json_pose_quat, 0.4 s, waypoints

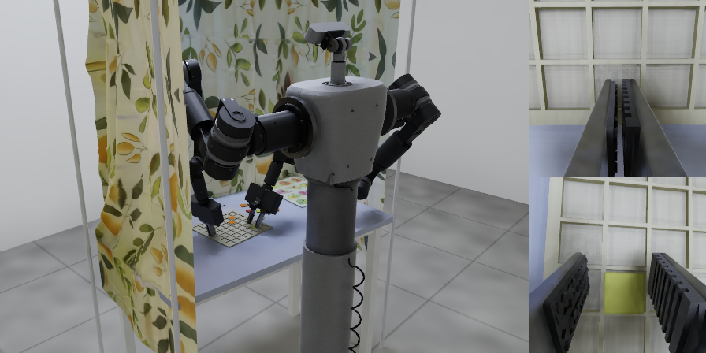R 374 21 30, 3 47 -88, 99 13 10, 35. L 424 181 21, 3 -24 -97, -99 -10 0, 3. Camera -1028 1153 875, 72 -61 -34, -65 -76 0
{"right": {"position": [0.374, 0.021, 0.030], "rotation": [0.146, -0.631, -0.737, -0.192], "gripper": 0.035}, "left": {"position": [0.424, 0.181, 0.021], "rotation": [0.081, 0.737, -0.665, 0.092], "gripper": 0.003}}

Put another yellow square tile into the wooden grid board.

{"right": {"position": [0.396, 0.004, 0.048], "rotation": [0.110, -0.752, -0.617, -0.203], "gripper": 0.034}, "left": {"position": [0.423, 0.181, 0.021], "rotation": [0.081, 0.737, -0.665, 0.091], "gripper": 0.001}}
